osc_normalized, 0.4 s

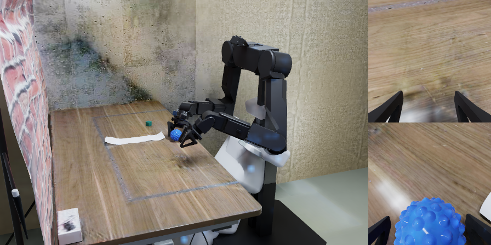R 384 -96 29, 52 47 -71, 67 -74 0, 85. L 447 163 102, 72 -18 -67, -24 -97 0, 59. Camera 997 1682 791, -33 -88 -34, -94 35 0

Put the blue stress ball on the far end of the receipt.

[0.000, 0.000, 0.000, 0.000, 0.000, 0.000, -0.39, 0.000, 0.000, 0.000, 0.000, 0.000, 0.000, -0.21]
